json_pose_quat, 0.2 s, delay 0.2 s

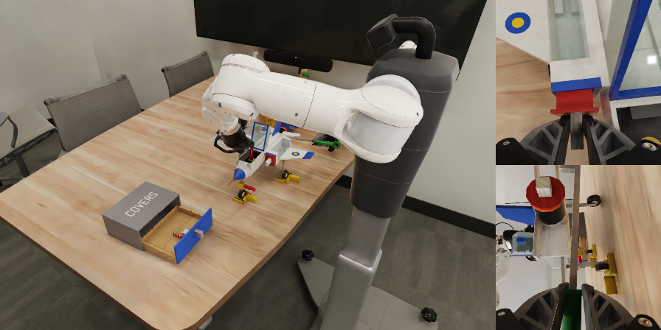R 274 -300 87, 48 88 -6, -12 0 -99, 14. L 457 -19 123, -4 -46 -88, -99 10 0, 10. Camera -65 823 744, 42 -71 -56, -86 -51 0
{"right": {"position": [0.274, -0.300, 0.087], "rotation": [0.673, -0.695, 0.216, -0.133], "gripper": 0.014}, "left": {"position": [0.457, -0.019, 0.123], "rotation": [0.177, 0.650, -0.721, 0.162], "gripper": 0.010}}

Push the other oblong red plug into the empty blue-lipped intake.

{"right": {"gripper": 0.000}, "left": {"position": [0.457, -0.025, 0.124], "rotation": [0.179, 0.649, -0.721, 0.164], "gripper": 0.000}}
